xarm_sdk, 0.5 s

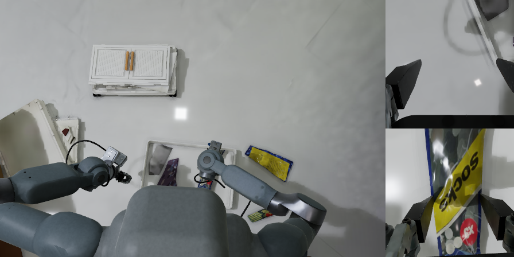R 319 -83 43, 9 -3 -100, -25 -97 0, 54. L 271 275 152, 18 -9 -98, -47 -88 -1, 83. Camera 36 -27 1518, 30 2 -95, 5 -100 0
right.set_servo_cartesian([319.0, -82.6, 43.1, 180.0, -5.6, -14.7])
right.set_gripper_position(457)
left.set_servo_cartesian([271.5, 275.3, 152.3, -179.6, -11.4, -27.9])
left.set_gripper_position(698)

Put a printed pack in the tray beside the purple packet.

right.set_servo_cartesian([318.0, -81.1, 27.4, 180.1, -5.6, -14.7])
right.set_gripper_position(366)
left.set_servo_cartesian([271.2, 275.2, 152.2, -179.6, -11.4, -27.9])
left.set_gripper_position(702)
